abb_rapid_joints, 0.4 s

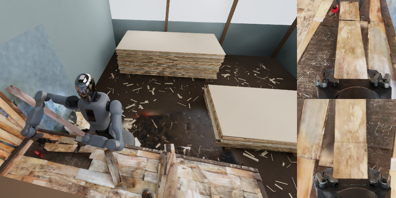R joints -139 9 82 92 3 14 -63, 261 -530 45, -2 18 -98, 100 7 0, 84. L joints -11 -77 84 -108 -78 26 -19, 240 -242 46, 2 -68 -74, -100 -8 4, 82. Camera 855 617 1481, -71 -9 -70, -12 99 0
T_ROB_R: MoveAbsJ [-138.7,8.5,82.2,92.4,3.1,13.9,-63.4], vmax, fine, tool0;
T_ROB_R: g_MoveTo 83.8;
T_ROB_L: MoveAbsJ [-10.5,-76.8,84.0,-107.8,-77.8,25.5,-18.9], vmax, fine, tool0;
T_ROB_L: g_MoveTo 82.3;

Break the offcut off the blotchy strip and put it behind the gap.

T_ROB_R: MoveAbsJ [-138.7,12.2,87.4,112.1,-15.2,-9.6,-69.5], vmax, fine, tool0;
T_ROB_R: g_MoveTo 69.6;
T_ROB_L: MoveAbsJ [-10.6,-76.6,84.0,-107.7,-77.8,25.7,-18.7], vmax, fine, tool0;
T_ROB_L: g_MoveTo 69.0;
